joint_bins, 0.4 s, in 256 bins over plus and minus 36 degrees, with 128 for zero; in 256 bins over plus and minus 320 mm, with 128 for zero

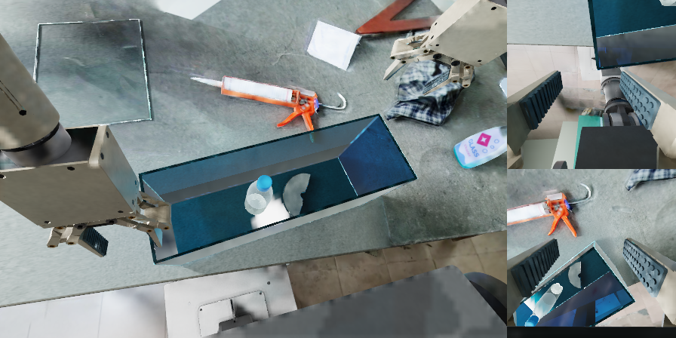R joints 78 75 102 84 -31 53 49, 496 -390 307, 22 -9 -97, -54 -84 -4, 68. L joints -62 104 3 -74 -146 91 -83, 317 105 286, -29 2 -96, -5 -100 0, 62. Base. Head -14 69. Camera 260 -15 631, 35 -17 -92, -22 -97 9

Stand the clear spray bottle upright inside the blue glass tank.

194 50 59 112 85 136 49 225 128 128 128 128 128 128 128 209 128 128 128 128 128
